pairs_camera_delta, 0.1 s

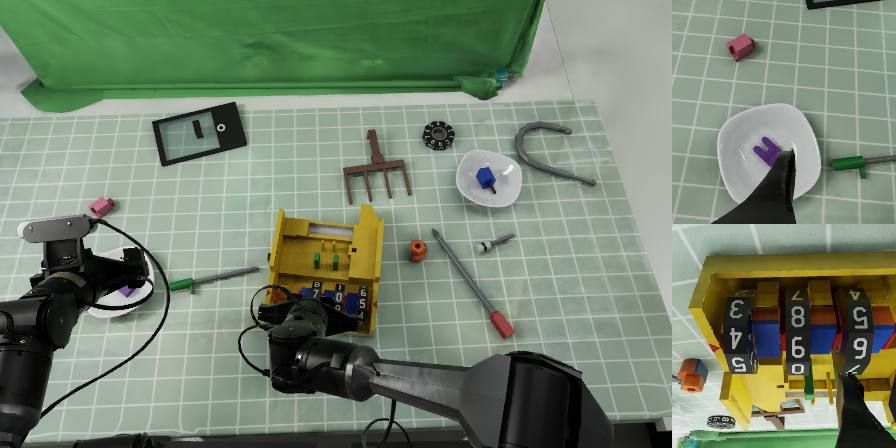R -36 128 780, 6 -11 99, -99 -11 5, 24. L -328 50 712, -8 -24 97, 99 -11 5, 76. Camera 860, 0 -44 -90

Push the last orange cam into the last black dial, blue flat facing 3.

R: position x=-2 y=+0 z=-5 rotation rx=-0.2 ry=-0.3 rz=-0.1 grip=-1 | L: position x=+0 y=+0 z=+0 rotation rx=-0.1 ry=+0.0 rz=+0.0 grip=+1
